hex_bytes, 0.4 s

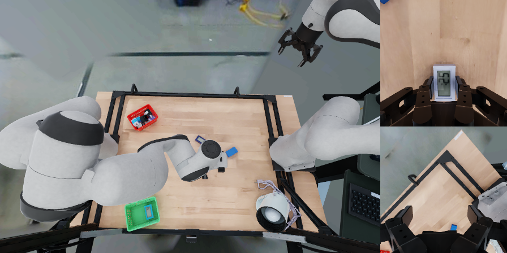R 414 532 547, 0 100 0, 70 0 -72, 85. L 82 909 180, 0 100 0, -1 0 -100, 32. Camera 930, 2 91 41, 100 -2 0

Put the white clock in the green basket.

80080080080080080000373E88B4C47FC7EB958FFC
